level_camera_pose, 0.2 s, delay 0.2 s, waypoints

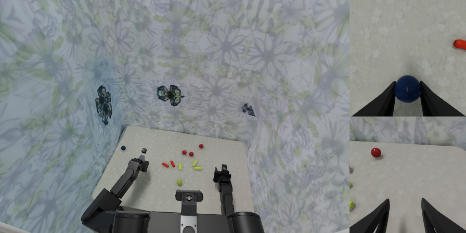R 304 1095 545, 4 40 92, 100 1 -5, 44. L -200 1092 570, 14 88 45, 96 0 -29, 33. Camera 1162, 0 73 68, 100 -1 0
R576774386504540592600501495044 L450773392514588545596500471033

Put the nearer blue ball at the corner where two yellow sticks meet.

R576774386504540592600500495045 L482769395526589538582500443027
